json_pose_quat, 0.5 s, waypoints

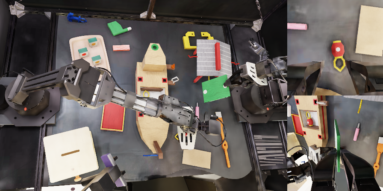R 4 -230 224, 5 53 -85, -1 -85 -53, 5. L -141 -113 63, -4 -35 -94, -100 8 2, 36. Camera -255 197 861, 31 -18 -93, -4 -98 18
{"right": {"position": [0.004, -0.230, 0.224], "rotation": [0.276, -0.961, 0.010, -0.023], "gripper": 0.005}, "left": {"position": [-0.141, -0.113, 0.063], "rotation": [0.137, 0.667, -0.724, 0.115], "gripper": 0.036}}

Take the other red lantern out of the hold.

{"right": {"position": [0.004, -0.230, 0.223], "rotation": [0.275, -0.961, 0.010, -0.024], "gripper": 0.000}, "left": {"position": [-0.057, -0.045, 0.110], "rotation": [0.037, 0.443, -0.892, 0.081]}}
